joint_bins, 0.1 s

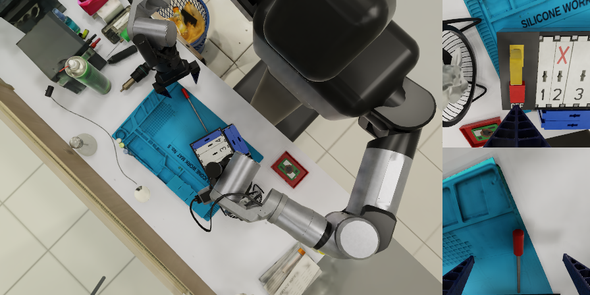R joints 7 -71 4 -126 -76 70 45, 239 -280 46, 7 25 -97, -96 28 0, 103. L joints -91 46 -74 -101 91 86 30, 339 67 143, 0 0 -100, -28 -96 0, 0. Camera 352 21 1051, -6 -5 -100, -69 72 0

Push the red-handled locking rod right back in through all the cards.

128 128 128 128 128 128 128 255 128 128 128 128 128 128 128 0
